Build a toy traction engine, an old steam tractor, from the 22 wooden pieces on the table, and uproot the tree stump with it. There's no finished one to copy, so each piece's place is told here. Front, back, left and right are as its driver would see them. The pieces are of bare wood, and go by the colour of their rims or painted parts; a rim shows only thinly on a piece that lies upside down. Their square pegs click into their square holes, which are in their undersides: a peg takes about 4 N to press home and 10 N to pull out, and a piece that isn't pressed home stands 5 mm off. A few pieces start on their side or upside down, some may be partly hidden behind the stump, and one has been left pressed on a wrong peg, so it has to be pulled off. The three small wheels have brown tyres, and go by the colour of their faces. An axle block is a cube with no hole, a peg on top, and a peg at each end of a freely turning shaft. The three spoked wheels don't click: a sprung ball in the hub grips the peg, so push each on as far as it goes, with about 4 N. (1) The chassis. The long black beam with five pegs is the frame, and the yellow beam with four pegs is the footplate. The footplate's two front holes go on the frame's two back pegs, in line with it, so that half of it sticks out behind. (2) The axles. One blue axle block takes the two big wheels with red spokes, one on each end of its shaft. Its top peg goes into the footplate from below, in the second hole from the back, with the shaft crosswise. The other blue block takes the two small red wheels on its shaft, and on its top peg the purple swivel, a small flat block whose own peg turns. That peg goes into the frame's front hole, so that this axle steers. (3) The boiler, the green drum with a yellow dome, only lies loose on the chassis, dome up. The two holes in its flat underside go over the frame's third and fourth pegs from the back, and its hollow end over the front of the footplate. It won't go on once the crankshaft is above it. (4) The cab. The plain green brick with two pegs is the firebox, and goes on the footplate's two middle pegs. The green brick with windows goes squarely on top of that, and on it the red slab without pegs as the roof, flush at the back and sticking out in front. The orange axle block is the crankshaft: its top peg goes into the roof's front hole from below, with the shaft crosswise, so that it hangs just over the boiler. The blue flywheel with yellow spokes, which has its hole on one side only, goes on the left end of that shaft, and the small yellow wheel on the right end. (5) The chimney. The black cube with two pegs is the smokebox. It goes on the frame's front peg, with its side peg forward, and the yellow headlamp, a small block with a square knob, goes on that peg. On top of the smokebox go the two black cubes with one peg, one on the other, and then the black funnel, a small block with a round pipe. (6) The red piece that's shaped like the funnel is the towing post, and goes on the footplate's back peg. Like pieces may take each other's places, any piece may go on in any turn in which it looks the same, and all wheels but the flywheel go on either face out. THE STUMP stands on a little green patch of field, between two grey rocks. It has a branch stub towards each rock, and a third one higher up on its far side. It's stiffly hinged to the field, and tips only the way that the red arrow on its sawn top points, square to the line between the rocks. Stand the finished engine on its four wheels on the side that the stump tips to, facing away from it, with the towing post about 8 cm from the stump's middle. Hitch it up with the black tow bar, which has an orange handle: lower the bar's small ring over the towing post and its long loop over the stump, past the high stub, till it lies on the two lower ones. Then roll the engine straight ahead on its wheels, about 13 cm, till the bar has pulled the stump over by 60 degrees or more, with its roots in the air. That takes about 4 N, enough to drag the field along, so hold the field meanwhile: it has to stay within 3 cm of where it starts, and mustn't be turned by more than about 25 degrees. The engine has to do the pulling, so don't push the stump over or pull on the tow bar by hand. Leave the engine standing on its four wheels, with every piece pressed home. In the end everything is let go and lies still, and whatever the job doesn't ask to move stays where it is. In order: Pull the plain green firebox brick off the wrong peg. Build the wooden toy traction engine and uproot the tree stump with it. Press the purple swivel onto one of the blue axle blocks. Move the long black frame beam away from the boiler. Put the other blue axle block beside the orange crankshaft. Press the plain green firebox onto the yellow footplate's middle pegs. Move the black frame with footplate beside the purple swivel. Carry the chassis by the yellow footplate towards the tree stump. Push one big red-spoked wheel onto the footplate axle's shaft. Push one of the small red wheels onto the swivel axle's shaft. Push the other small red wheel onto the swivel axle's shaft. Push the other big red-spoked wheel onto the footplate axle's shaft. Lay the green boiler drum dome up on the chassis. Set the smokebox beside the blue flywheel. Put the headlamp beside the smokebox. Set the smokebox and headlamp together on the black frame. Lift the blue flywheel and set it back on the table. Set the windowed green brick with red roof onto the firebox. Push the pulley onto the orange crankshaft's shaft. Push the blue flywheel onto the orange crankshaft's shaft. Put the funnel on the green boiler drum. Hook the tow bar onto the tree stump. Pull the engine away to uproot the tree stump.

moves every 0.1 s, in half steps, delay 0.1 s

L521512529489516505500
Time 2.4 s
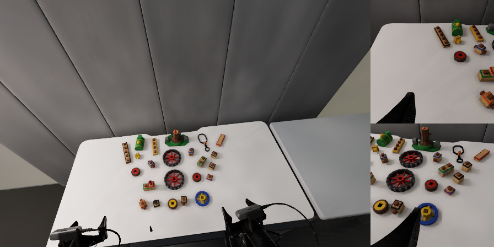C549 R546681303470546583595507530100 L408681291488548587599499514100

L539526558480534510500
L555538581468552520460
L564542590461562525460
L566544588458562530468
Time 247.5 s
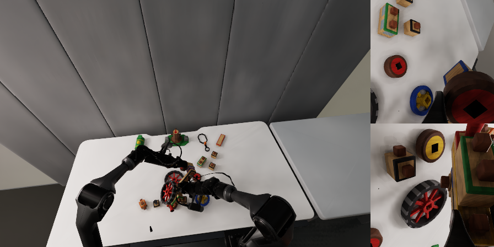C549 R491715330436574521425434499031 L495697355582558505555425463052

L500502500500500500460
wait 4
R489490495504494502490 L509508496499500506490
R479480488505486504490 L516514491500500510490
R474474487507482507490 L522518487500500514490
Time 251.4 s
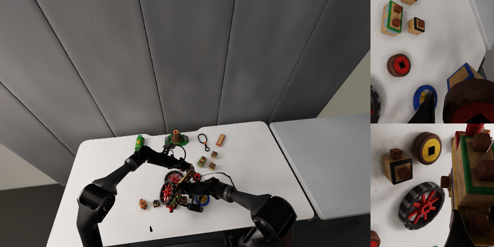C549 R490714329435573520425434499031 L497698354578562507559429463067

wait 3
L496496501
L490492500502496499500
L486488498
L485484496
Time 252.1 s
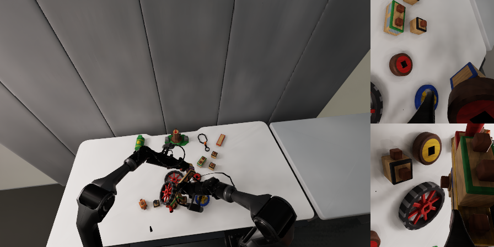C549 R490714329435573520425434499031 L496699354578562507560428464067

L491478501506496498500
L494480502506498498500
L498484501
L498486504
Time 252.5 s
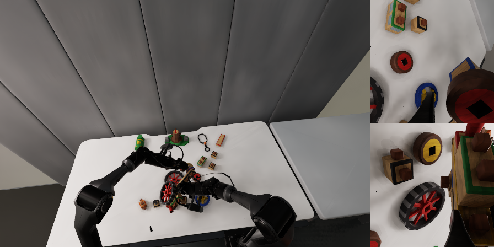C549 R490714329435573520425434499031 L494698353578562507560428465067

L498488504
L498488504
L500490503
L500494503
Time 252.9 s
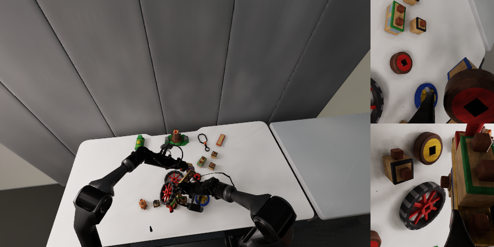C549 R490714329435573520425434499031 L494697353579561508560428464067

hold
hold
L501500502500500500460
L501500502500500500460
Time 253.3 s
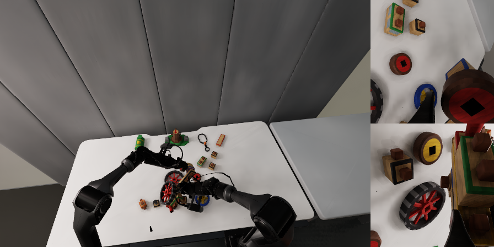C549 R490714329435573520425434499031 L494696353579561508559428463060

L500500500500500500460
L500500500500500500460
L500500500500500500460
hold
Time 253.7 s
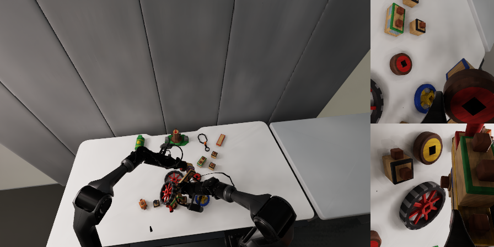C549 R490714329435573520425434499031 L494697354579561508560428463052

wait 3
R487486492505490504490 L511508492497502507490
R472472485509482506490 L522516487497504512490
R463462480511476509490 L530520481496506515490
R454452474513470511490 L537526476494508516490
R458456476513472511490 L534524476494508512490
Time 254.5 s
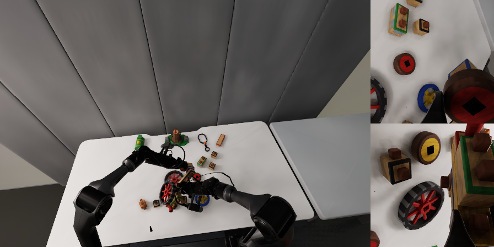C549 R489714329434573520426433499031 L495697354575565509563432463052

R463460475514472510490 L530524476493506507490
R463460475514470510490 L529526475491508504490
R463462475515470507490 L529526475491508501490
R463462475515470507490 L529524475491508501490
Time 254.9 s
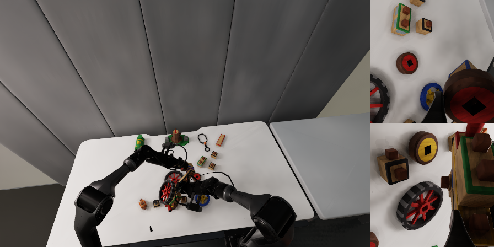C549 R489713329434572520426433501031 L495697354573568510565435462052

R463462475515470507490 L529524475491508501490
R463462475514470510490 L529526475491508501490
R463460475514470510490 L529524475491508501490
R463462475516470508490 L529524475491508501490
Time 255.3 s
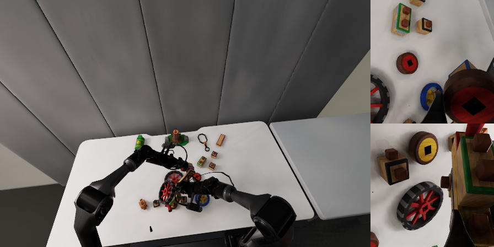C549 R489713329434572520426433501031 L495697354573568510565435462052

R464462474516470508490 L529524475491508501490
R464462474516470508490 L529524475491508501490
R464462474515470507490 L529526475491508501490
R464462474515470507490 L529526475491508501490
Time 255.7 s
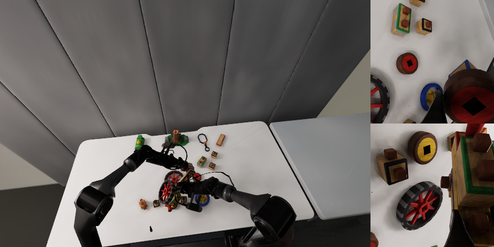C549 R489713329434572520426432501031 L495697354573567510565435462052

R500500500500500500490 L500500500500500500490
R500500500
R496496498 L503504498
R496496498 L505504497
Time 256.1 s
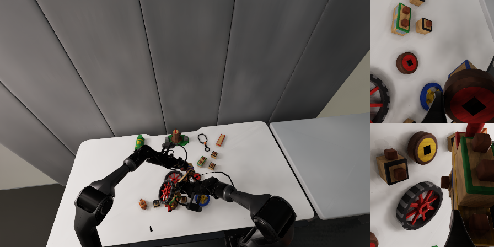C549 R489713329434572520426433501031 L495697354573568510565435462052

R496496498 L505504497
R499498498 L502504496
R500498500 L501506494496502498490
L501504494496502498515
L502504496497502500515
L502506496497502500513
R505502504 L502506496
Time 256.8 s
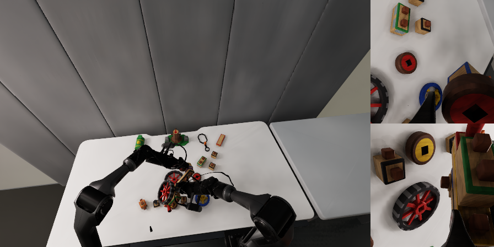C549 R488713329433572520426432498031 L495696354574567509565434462066

R508504504497506500490 L502506496
R507504503 L500506497
R507504503 L500506497
R504504502 L500506497
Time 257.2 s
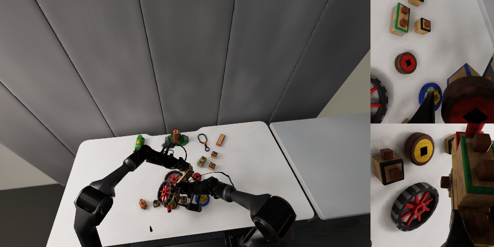C549 R488712329433572519427432498031 L495696354574567509565434463067

R504504502 L500504497
R504502502
R504502502
R504502502
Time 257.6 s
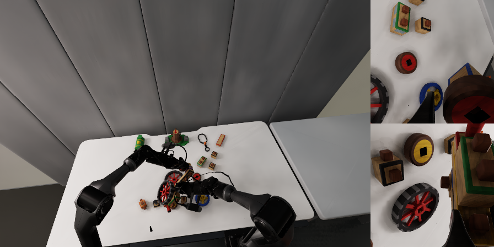C549 R488712329433572519427432499031 L495697354574567509565434462067

R504502502
R503502500
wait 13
L500500500500500500508
L500500500500500500508
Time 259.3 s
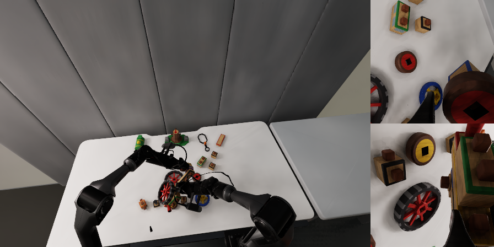C549 R488713329434572520427432500031 L495697353574567508565434462068

hold
hold
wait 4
R536492509501512502490
R570484516502524503490
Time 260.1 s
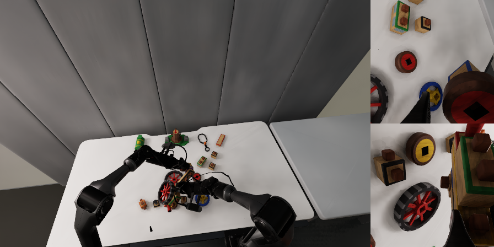C549 R489713329434572520427432500031 L495697353574567508565434462074

R605480526502548506490
R624480532501566509490
R622482533501578512490
R616482535499584513490
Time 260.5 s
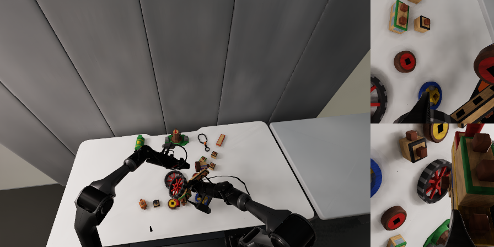C549 R505709332439569538430430515031 L496697353574567508564433462074

R606482532496584515490
R605482531496584518490
R603482527494584516490
R605482526493582515490
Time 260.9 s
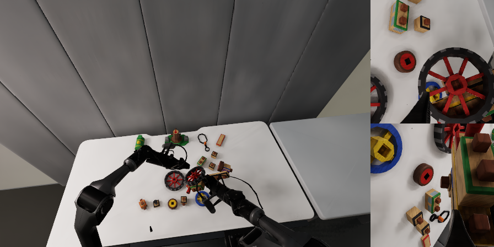C549 R523706337458565563449426543031 L496697353574567508564433462074

R608484524493584515490
R611484521492584513490
R612478523495584513490
R613472525498582514490
